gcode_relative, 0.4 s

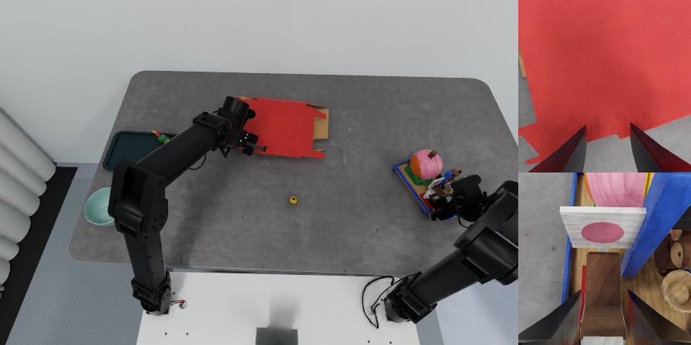R 293 -464 51, 63 24 -74, 37 -93 1, 34. L 437 102 120, 51 -20 -84, -41 -91 -3, 31. Camera -137 34 872, 53 2 -85, 3 -100 -1

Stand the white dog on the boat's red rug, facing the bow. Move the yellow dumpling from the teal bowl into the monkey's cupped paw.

T1 G91 G1 X0.3 Y-0.9 Z1.2 A0.1 B-0.3 C-0.1 S33.5
T2 G91 G1 X41.0 Y40.9 Z2.1 A-3.1 B-6.4 C7.9 S27.7
